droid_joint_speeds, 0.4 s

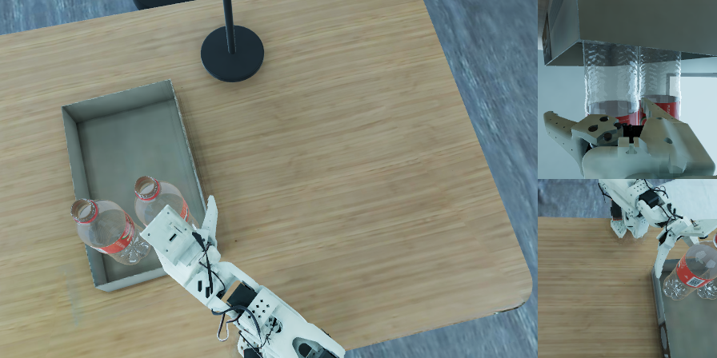R joints -38 -94 93 16 -89, 164 115 123, 77 58 -26, -60 80 2, 88. Camera -19 18 810, 30 -9 -95, -25 -97 1

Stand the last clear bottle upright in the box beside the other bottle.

[-0.06, -0.02, -0.21, 0.34, 0.00, 0.13]
